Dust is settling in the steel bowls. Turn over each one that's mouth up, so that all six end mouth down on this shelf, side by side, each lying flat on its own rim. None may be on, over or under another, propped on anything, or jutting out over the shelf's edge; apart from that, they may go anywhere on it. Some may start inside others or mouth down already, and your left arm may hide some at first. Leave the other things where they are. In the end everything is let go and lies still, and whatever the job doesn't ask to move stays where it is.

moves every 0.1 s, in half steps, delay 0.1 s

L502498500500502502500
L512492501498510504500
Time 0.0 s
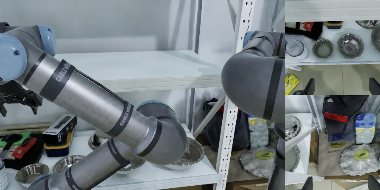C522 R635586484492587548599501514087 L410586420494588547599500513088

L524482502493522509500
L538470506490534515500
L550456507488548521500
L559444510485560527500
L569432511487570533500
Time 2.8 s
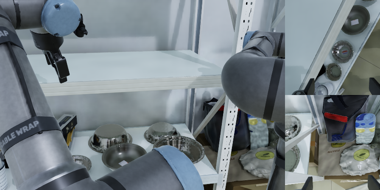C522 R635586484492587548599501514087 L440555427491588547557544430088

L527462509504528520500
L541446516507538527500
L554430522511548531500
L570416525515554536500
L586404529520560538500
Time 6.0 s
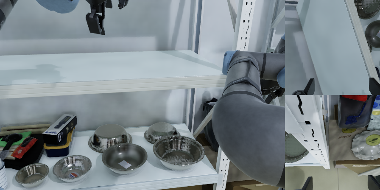C522 R609600457497589545599496514087 L478517433503564577480576438088

R429642370499502490500
R444654380501502490500
R458654397501502492500
R467648410501502492500
R477624431501502494500
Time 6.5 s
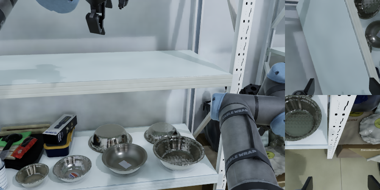C522 R599624437502589545599491513087 L478517433503564577480576438088

R486586456
R492552475
R497526488
R499512494
R500506498
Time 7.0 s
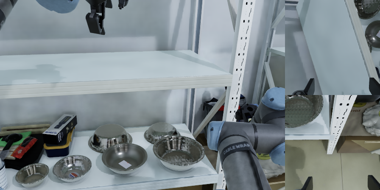C522 R597634431504589545599489512087 L478517433503564577480576438088

hold
hold
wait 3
R498502502
R495508512494498499500
R489518525488496497500
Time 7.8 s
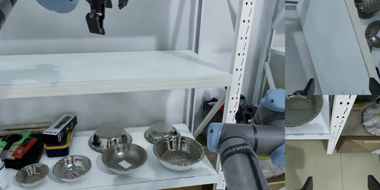C522 R597634431504589545599489512087 L478517433503564577480576438088

R482532540480494494500
R472542558473492489500
R461552572468492483500
R447560587464488474500
R432564600463486466500
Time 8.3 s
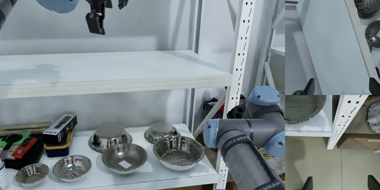C522 R594641439507594534597486517087 L478517433503564577480576438088

R415566610466482456500
R394564616471478449500
R373562620478474441500
R351556620488470437500
R332550616499464434500
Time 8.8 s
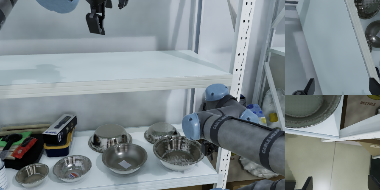C522 R577651458531593520587464533087 L478517433503564577480576438088

R314542606509460433500
R300536592519456436500
R291530578524454442500
R291526561529452449500
R301522544530454457500
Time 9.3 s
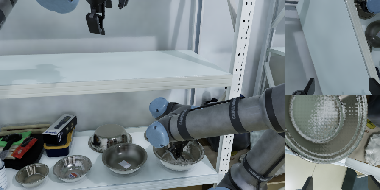C522 R551657471552579534565438545087 L478517433503564577480576438088

R318518528530458465500
R348514515527464475500
R385510507520472482500
R425506503513482489500
R456502502507490495500
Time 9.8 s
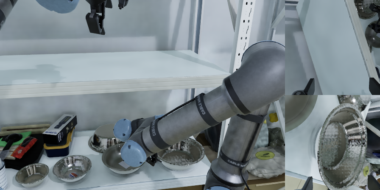C522 R527659474554564555545423546087 L478517433503564577480576438088

R478500502504494496500
R488500501
R494500501
hold
hold
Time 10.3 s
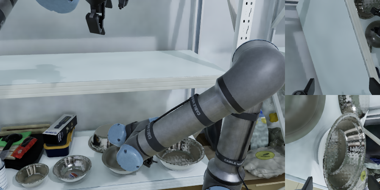C522 R525659475554563557543422546087 L478517433503564577480576438088

hold
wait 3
R500510500500502502460
R498522500500502500460
R498534500500502502460
R500542502
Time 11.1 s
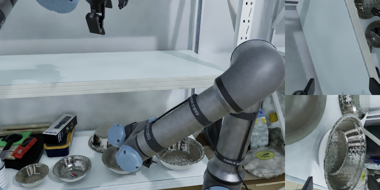C522 R525661475554563557543422545073 L478517433503564577480576438088

R502546504498500500461
R503546506498500500475
R507546509498500500487
R511546511500500500487
R515542516
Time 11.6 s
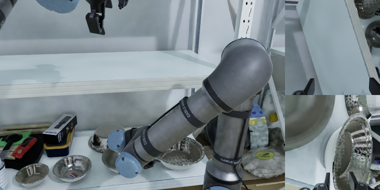C522 R525667476554563556544422546034 L478517433503564577480576438088

R518540518
R520534520
R522530520
R522526520
R522524518
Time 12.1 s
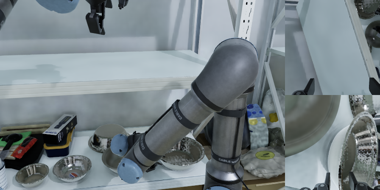C522 R527673479554563556544422545034 L478517433503564577480576438088

R517518514
R513512509
R510508505500500500466
R506506503500500500466
R504504500500500500466
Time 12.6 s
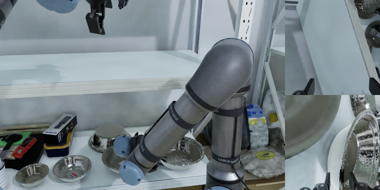C522 R529675480553563556544422545026 L478517433503564577480576438088

hold
R502500500500500500480
R502502498498500500491
R502490498498500500491
R502480498498500500491
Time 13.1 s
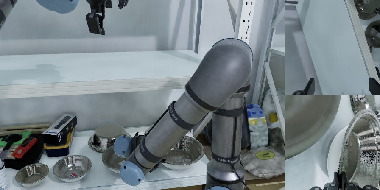C522 R529675480553563557544422545009 L478517433503564577480576438088

R502470498
R498462500
R498456500
R498454500
R498454500
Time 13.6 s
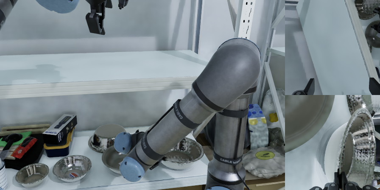C522 R529670480554563556543422546008 L478517433503564577480576438088

R498454500
R498464500
R498474500
R496484502
R496490502
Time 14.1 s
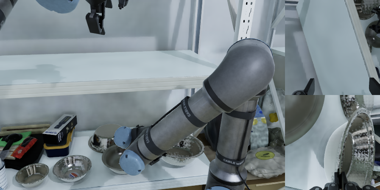C522 R530665480554563556543422546008 L478517433503564577480576438088

R496494502
R498496500
hold
hold
hold
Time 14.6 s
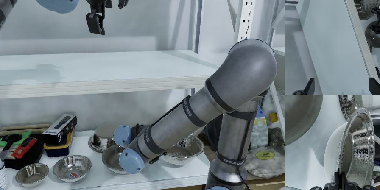C522 R529664480553563556543422546008 L478517433503564577480576438088

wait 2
R498496502514506505492
R498492504529510513492
R497486506540514520492
R497482506550518527492
R497480506553518529492
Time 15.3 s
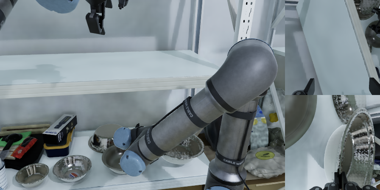C522 R529663480552559561550420534008 L478517433503564577480576438088

R499478506555520532492
R499476506555520534492
R502476504555520534492
R502474504555520536492
R502474504555520536492
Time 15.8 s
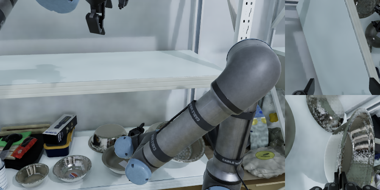C522 R528660481550549571566425505008 L478517433503564577480576438088

R502472504553520535492
R502472504553520537492
R501472506553518537492
R501472506552518539492
R501472506552516539492
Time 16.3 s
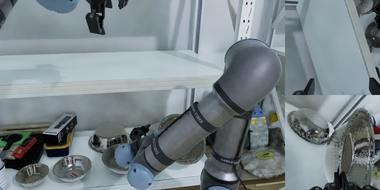C522 R529655482550537579579444476008 L478517433503564577480576438088

R501472506552516539492
R499472506552514541492
R499472506552514541492
R497472508550512543492
R497474508550512543492
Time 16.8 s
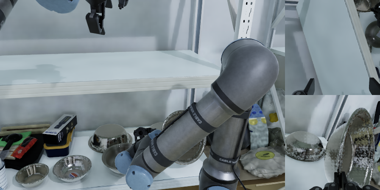C522 R529651483550526583585468459008 L478517433503564577480576438088

R497476508550510545492
R497476508548510545492
R499478508548508547492
R499480510547508549492
R501482510547506549492
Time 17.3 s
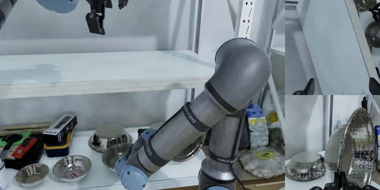C522 R529648484549517586587500450008 L478517433503564577480576438088

R501484510547506551492
R503486512545506551492
R503488512545506553492
R505490513543506553492
R507494513543506555492
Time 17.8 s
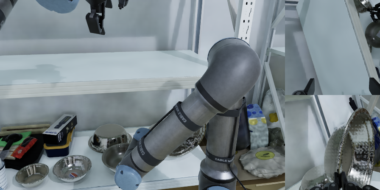C522 R529645485548509587580536452008 L478517433503564577480576438088

R509496513541508554492
R511498513541508554492
R513500513541508554492
R515502514541508554492
R517504514541510554492
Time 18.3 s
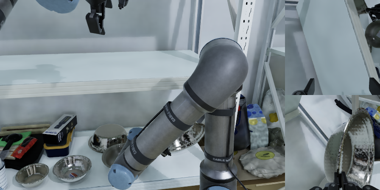C522 R530645487550504586561569461008 L478517433503564577480576438088

R519506514541510554492
R521508514539512554492
R523510514539512554492
R525512515539514552492
R527512513539516552492
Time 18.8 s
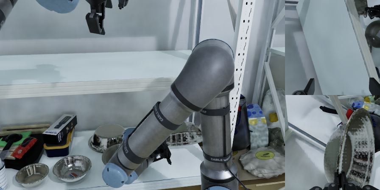C522 R533646489554501584539588474008 L478517433503564577480576438088

R529514513539518552492
R531516511539518552492
R533520511541520550492
R535522510541522550492
R527524509530518537492
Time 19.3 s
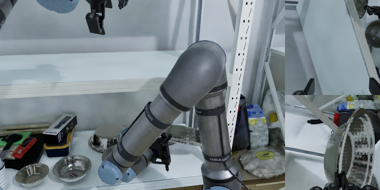C522 R537648491562500579511599491008 L478517433503564577480576438088

R520526506521512526492
R512528503513508515492
R508530501505504507492
R504524500
R504516500
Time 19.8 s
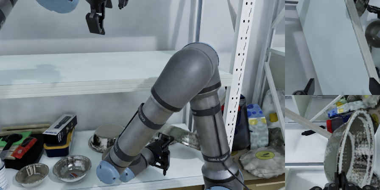C522 R539652492565500576500600500008 L478517433503564577480576438088

R497518492493502505517
R491520485489500509517
R486524479484500515517
R482530478480500518538
R480536478476500522528
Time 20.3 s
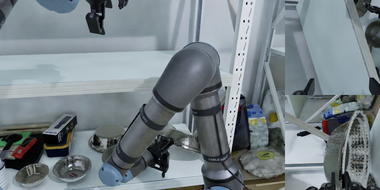C522 R538655490566506575496600495025 L478517433503564577480576438088

R482538478474500521521
R486542482472500523540
R489546487472500523528
R493546491472500523521
R496548496474500521540
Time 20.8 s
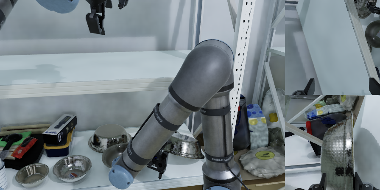C522 R535661487564525573484597482060 L478517433503564577480576438088

R502548500476500522526
R504550504478500520519
R506546505480500518519
R506548505480500516506
R504548500482500514500
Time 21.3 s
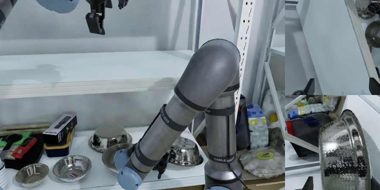C522 R535669487560541568473591470086 L478517433503564577480576438088

R502550500482500514500
R502548498485500513500
R495534489489500509500
R488518481491500507500
R482506474496500504500
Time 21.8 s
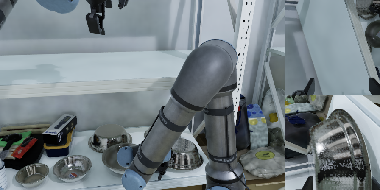C522 R535675487558549565467587463087 L478517433503564577480576438088

R479490474
R480478476
R482470478
R484462482500500500489
R487458485500500500489
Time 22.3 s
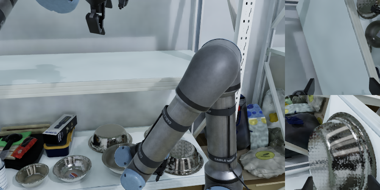C522 R532672483557550565467587463087 L478517433503564577480576438088

R489454487500500500489
R491454489
R493454491500500500483
R495452493500500500484
R495452493500500500484
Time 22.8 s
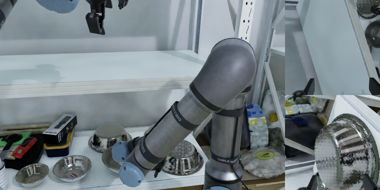C522 R531666482557550565467587463076 L478517433503564577480576438088

R495454493
R496464496
R498476496
R498486498
R500494500
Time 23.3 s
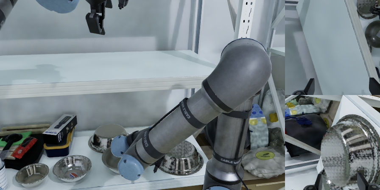C522 R530660481557550565467587463060 L478517433503564577480576438088

hold
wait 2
R464500496496494502500
R375502479489482507500
R260504448479466514500
R278504450480468514500
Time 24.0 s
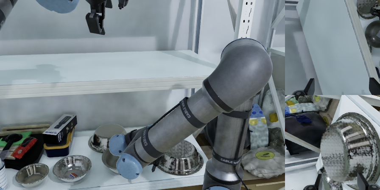C522 R522660480554552566467585459060 L478517433503564577480576438088

R209506411474458518500
R278506426479468514500
R253506397477462514500
R283504398479466512500
R337504417483474508500
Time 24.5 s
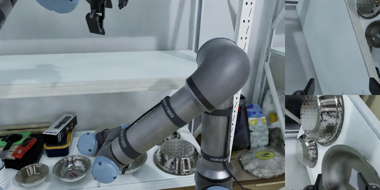C522 R484660468536564568470577443060 L478517433503564577480576438088

R393504443489482505500
R441502466494490503500
R472502483
R487502491
R492502495
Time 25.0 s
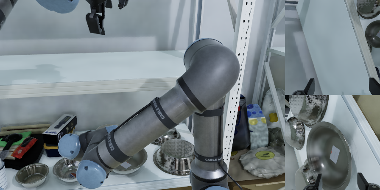C522 R471660461529568567472573438060 L478517433503564577480576438088

R496502498
hold
hold
hold
hold
R504510502500500500474
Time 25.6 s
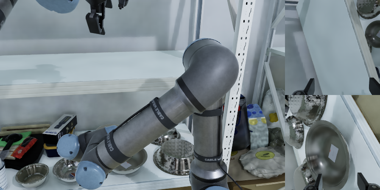C522 R470661461529568567473573437060 L478517433503564577480576438088

R504520504500500500474
R505530507500500500474
R505538507
R507540509500500498488
R507542511
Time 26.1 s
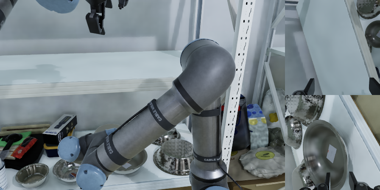C522 R470664461529569567472573437034 L478517433503564577480576438088

R507542513
R509542515
R508540517
R510540519
R512538521
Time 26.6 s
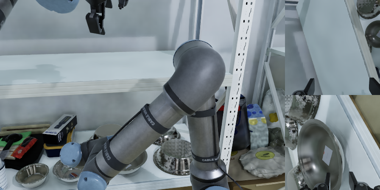C522 R471671463529568567473573437034 L478517433503564577480576438088

R514536523
R514532523
R514528523
R514526523
R512524523
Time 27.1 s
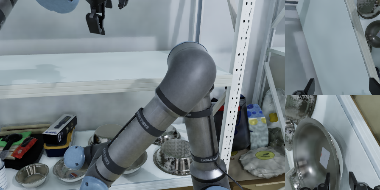C522 R473675466529568567473573437034 L478517433503564577480576438088

R510518519
R507512513
R505508509500500500466
R505504507500500500466
R504502504500500500466
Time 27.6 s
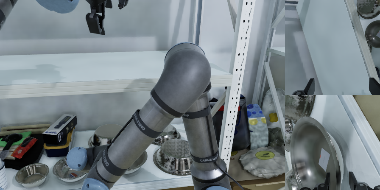C522 R474678468529568567473573437026 L478517433503564577480576438088

R504502502
R502500500500500500481
R502500500500500500492
R502490498500502500492
R502480498500502500492
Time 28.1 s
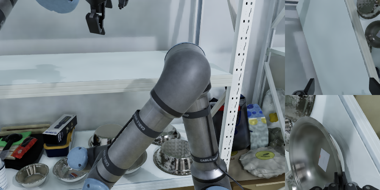C522 R474678469529568567473573437008 L478517433503564577480576438088

R502470498
R498460500
R498456500
R498454500
R498454500
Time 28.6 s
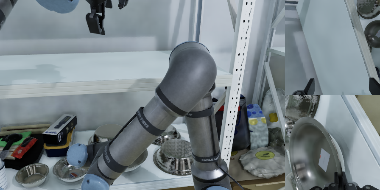C522 R474673469530568567473573437008 L478517433503564577480576438088

R498452500
R498464500
R498474500
R498484500
R496490500
